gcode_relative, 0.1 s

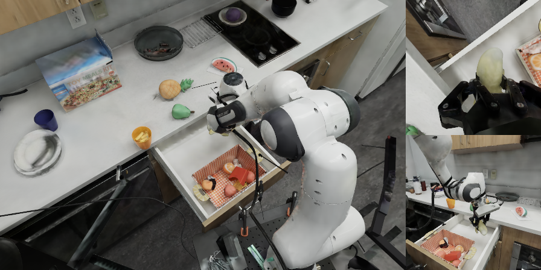R 578 20 177, 11 -3 -99, -95 28 -11, 46. Camera -86 351 1239, 51 -17 -84, -32 -95 0

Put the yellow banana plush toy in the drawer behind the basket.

G91 G1 X0.0 Y-0.1 Z-13.2 A0.0 B0.0 C0.0 S6.8
